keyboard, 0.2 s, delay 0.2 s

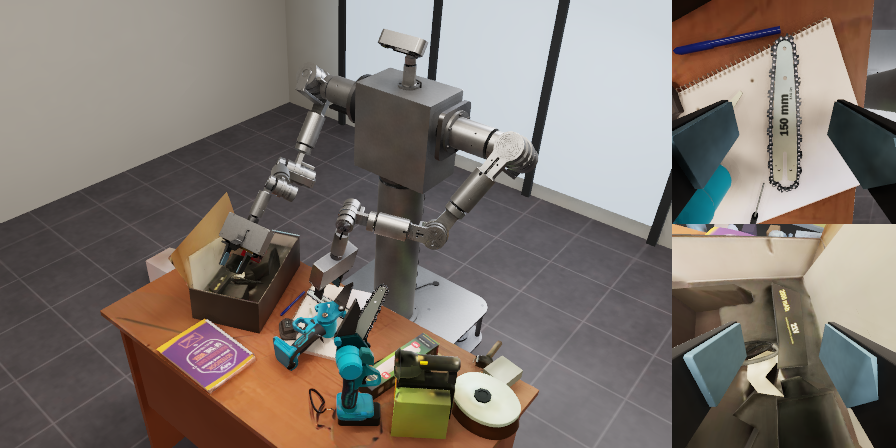R -322 1203 1530, -42 72 -55, -86 -12 49, 58. L -27 1255 1483, -18 97 18, 67 -1 74, 70. Camera 1330, 0 56 83, 100 0 0

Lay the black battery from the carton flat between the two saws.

R> x1 L> r1 s2 x1
